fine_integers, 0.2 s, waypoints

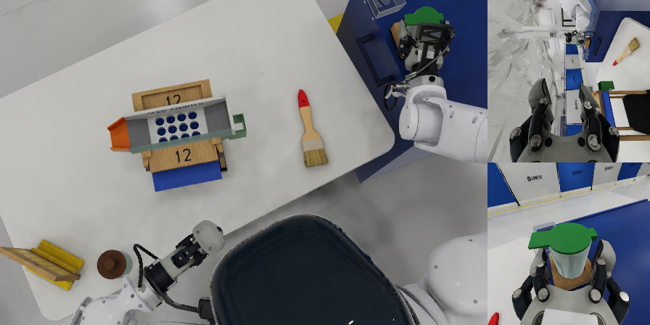R 449 -600 226, 81 -57 -12, -58 -82 -1, 86. L 276 34 350, 12 -99 0, 0 0 -100, 49. Camera 195 26 1299, 17 -11 -98, -52 -85 0
44850,-59991,22628,20005,-6469,17729,8553,27614,3384,34968,-1244,21627,-21597,4891

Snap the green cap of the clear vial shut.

40577,-57395,23628,20063,-6353,17784,8464,27570,3346,34989,-1210,21609,-21621,5043
